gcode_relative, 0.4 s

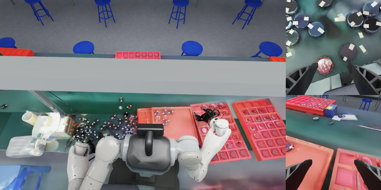R 354 -406 173, 75 29 -60, 38 -93 2, 82. L 82 411 55, 27 -8 -96, -30 -95 0, 59. Camera -160 24 1283, 51 2 -86, 3 -100 0

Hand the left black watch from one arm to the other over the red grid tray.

T2 G91 G1 X-1.8 Y14.1 Z0.5 A1.2 B5.5 C-2.5 S62.1
